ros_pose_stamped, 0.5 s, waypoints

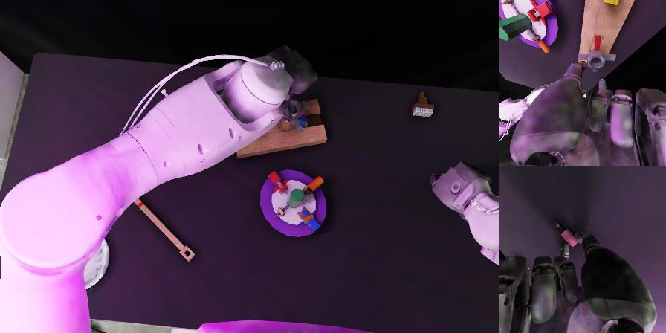R 481 -376 16, 28 -42 -86, -83 -56 0, 25, tips -46 -78 198, -43 -111 198, -24 -78 97, -4 -79 90, 16 -86 80. L 587 5 166, 1 1 -100, 95 -32 1, 47, tips -48 73 197, -47 129 197, -24 82 99, -5 83 92, 16 87 82. Camera 238 50 953, 26 3 -97, 11 -99 0
right_pose: {position: {x: 0.4808, y: -0.3756, z: 0.0161}, orientation: {x: 0.853, y: -0.453, z: 0.230, w: 0.122}}
right_gripper: {position: 0.0249}
right_thumb: {thumb_x: -0.0462, thumb_y: -0.0783, thumb_z: 0.1980}
right_index: {index_x: -0.0426, index_y: -0.1108, index_z: 0.1979}
right_middle: {middle_x: -0.0245, middle_y: -0.0781, middle_z: 0.0967}
right_ring: {ring_x: -0.0035, ring_y: -0.0793, ring_z: 0.0903}
right_little: {little_x: 0.0157, little_y: -0.0860, little_z: 0.0800}
left_pose: {position: {x: 0.5874, y: 0.0048, z: 0.1660}, orientation: {x: 0.813, y: 0.582, z: 0.008, w: 0.001}}
left_gripper: {position: 0.0466}
left_thumb: {thumb_x: -0.0482, thumb_y: 0.0726, thumb_z: 0.1967}
left_index: {index_x: -0.0467, index_y: 0.1291, index_z: 0.1970}
left_middle: {middle_x: -0.0243, middle_y: 0.0816, middle_z: 0.0990}
left_ring: {ring_x: -0.0046, ring_y: 0.0827, ring_z: 0.0923}
left_little: {little_x: 0.0157, little_y: 0.0872, little_z: 0.0818}

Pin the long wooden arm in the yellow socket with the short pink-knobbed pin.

right_pose: {position: {x: 0.4808, y: -0.3755, z: 0.0093}, orientation: {x: 0.851, y: -0.456, z: 0.233, w: 0.120}}
right_gripper: {position: 0.0000}
right_thumb: {thumb_x: -0.0426, thumb_y: -0.0845, thumb_z: 0.1953}
right_index: {index_x: -0.0409, index_y: -0.1060, index_z: 0.1961}
left_pose: {position: {x: 0.5873, y: 0.0047, z: 0.1659}, orientation: {x: 0.813, y: 0.582, z: 0.008, w: 0.001}}
left_gripper: {position: 0.0492}
left_thumb: {thumb_x: -0.0482, thumb_y: 0.0727, thumb_z: 0.1967}
left_index: {index_x: -0.0467, index_y: 0.1290, index_z: 0.1969}
left_middle: {middle_x: -0.0244, middle_y: 0.0817, middle_z: 0.0989}
left_ring: {ring_x: -0.0047, ring_y: 0.0828, ring_z: 0.0923}
